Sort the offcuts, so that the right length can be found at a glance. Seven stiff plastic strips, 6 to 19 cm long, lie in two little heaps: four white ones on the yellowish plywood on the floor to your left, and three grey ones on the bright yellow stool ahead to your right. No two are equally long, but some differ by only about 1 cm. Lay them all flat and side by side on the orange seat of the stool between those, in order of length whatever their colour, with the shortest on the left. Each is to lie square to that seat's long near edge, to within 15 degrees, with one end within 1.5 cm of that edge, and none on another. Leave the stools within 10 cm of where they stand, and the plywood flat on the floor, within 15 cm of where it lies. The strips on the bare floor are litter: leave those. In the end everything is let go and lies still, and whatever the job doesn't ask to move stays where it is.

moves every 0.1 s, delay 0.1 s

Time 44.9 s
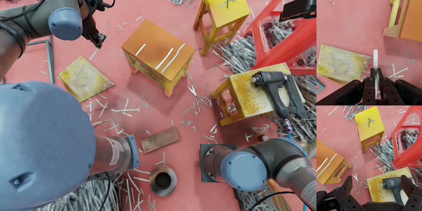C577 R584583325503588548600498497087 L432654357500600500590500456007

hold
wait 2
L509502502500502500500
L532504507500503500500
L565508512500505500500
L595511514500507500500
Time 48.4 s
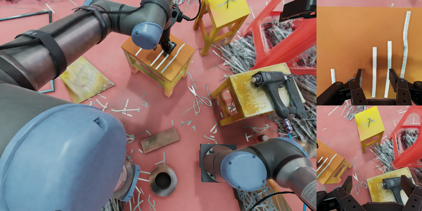C577 R584583325503588548600498497087 L500661354500600499581500442058

L500498500501500500524
L500499500500500500513
hold
hold
hold
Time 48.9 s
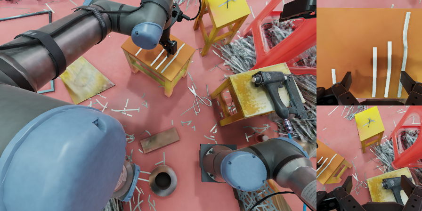C577 R584583325503588548600498497087 L500661354500600500581500442088

hold
L492498505500499500500
L469493517500495500500
L435485531500490500500
L403477541500485500500
L380473540500482500500
L368471533500481500500
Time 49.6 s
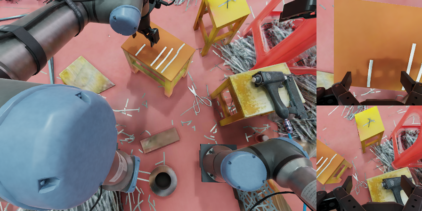C577 R584583325503588548600498497087 L476656365500600500588500453088

L366471520500481500500
L377473508501483500500
L400478499501486500500
L436485496500491500500
L471492498500496500500
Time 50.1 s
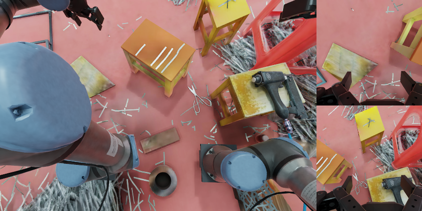C577 R584583325503588548600498497087 L423644373500600500597500477088

L493498499
hold
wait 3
R499499502
R498496509499502501500
R496493520497505502500
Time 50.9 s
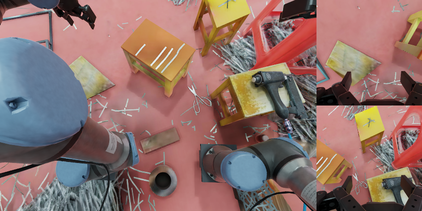C577 R584582326503588548600498497087 L419643373500600500598500479088

R494490532495509504500
R491490543493511505500
R490491554493513506500
R490495564492515506500
R491501573491517506500
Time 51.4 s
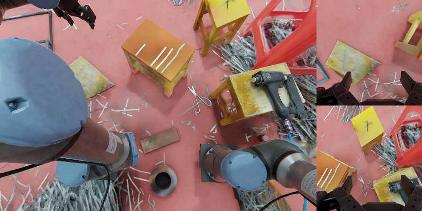C577 R581578343504592540598504482087 L419643373500600500598500479088

R491510580489519506500
R493520585489520506500
R495530588489521506500
R498540588490521506500
R501550585489521505500
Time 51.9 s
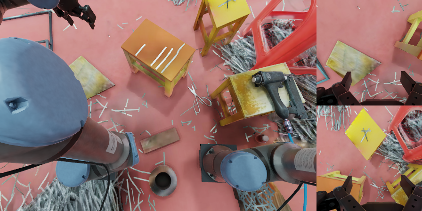C577 R579585380504597524588508452087 L419643373500600500598500479088

R504558580490521505500
R507563573490520504500
R508566565491519504500
R510565555491517503500
R510560545492515502500
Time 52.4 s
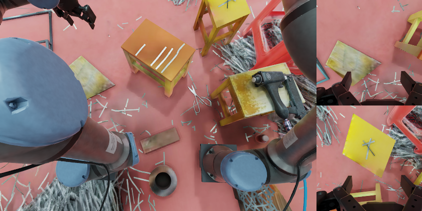C577 R582612414502600508568505427087 L419643373500600500598500479088

R509552534494512502500
R507540524496509501500
R504526514497505501500
R502511507
R501504502
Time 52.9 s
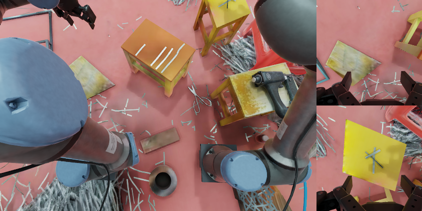C577 R585630426500600500556500417087 L419643373500600500598500479088

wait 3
R500502500500502500500
R500505501500506500500
R500511503500511500500
R500517504500517500500
R500523505500522500500
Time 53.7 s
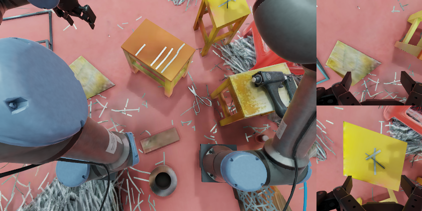C577 R585633427500600500548500412087 L419643373500600500598500479088

R499526505500526500500
R499529505500529500500
R500531505500531500500
R500532505500532500500
R500531504500532500500
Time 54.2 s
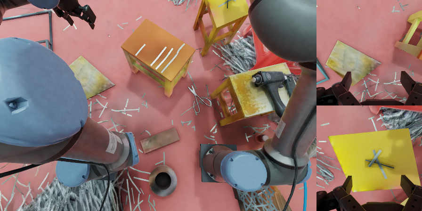C577 R585645430500600500507500400087 L419643373500600500598500479088

R500531503499531500500
R501528503499528500500
R501526503500525500500
R501521501500521500500
R500517500500517500500
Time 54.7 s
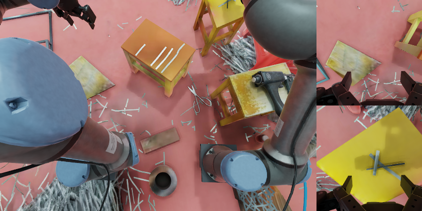C577 R585657431500600500464500407087 L419643373500600500598500479088

R500510500500510500500
R500506500500504500500
R500502500
hold
hold
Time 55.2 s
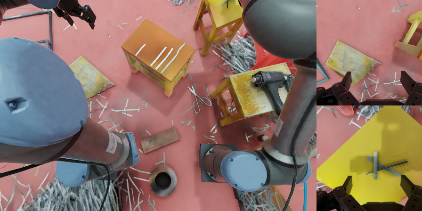C577 R585661431500600500453500412087 L419643373500600500598500479088

hold
R500501500500500500460
R500502499500500500460
R500503500500500500460
R500504499500500500460
R500503500500500500460
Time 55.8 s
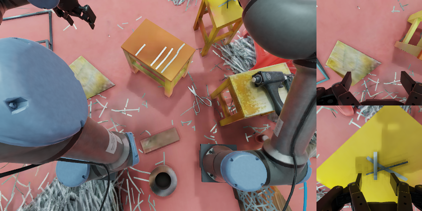C577 R585661431500600500453500412050 L419643373500600500598500479088

R500503500500500500470
R500502500500500500485
hold
R500502500
R500503500
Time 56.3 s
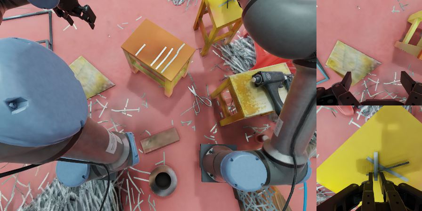C577 R585662431500600500453500412015 L419643373500600500598500479088

R500505500
R500506499
R500505499
R500504499
hold
hold
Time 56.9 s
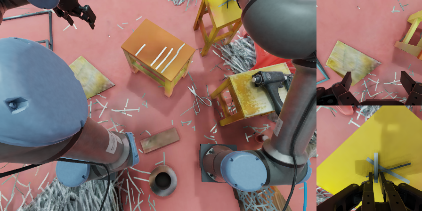C577 R585664431500600500453500412015 L419643373500600500598500479088

R500501500500500500492
R500501500500500500492
R500500500500500500493
hold
hold
hold
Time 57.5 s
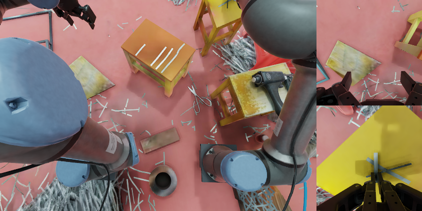C577 R585664431500600500453500412007 L419643373500600500598500479088

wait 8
R500498500
R500496500
R500490500
R500484501
R500482501
R500489501
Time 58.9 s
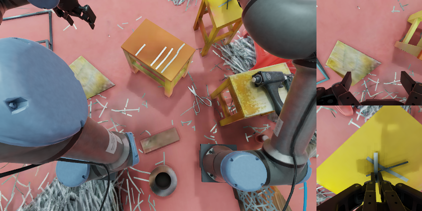C577 R585661431500600500453500412007 L419643373500600500598500479088

R500494501
R500497501
R500497501
hold
hold
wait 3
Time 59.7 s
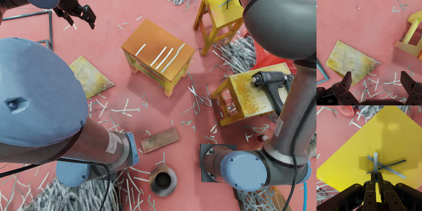C577 R585659431500600500453500412007 L419643373500600500598500479088

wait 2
R489500498500497499500
R460499493500489499500
R418499484500478498500
R379499470500468498500
R353499452500460497500
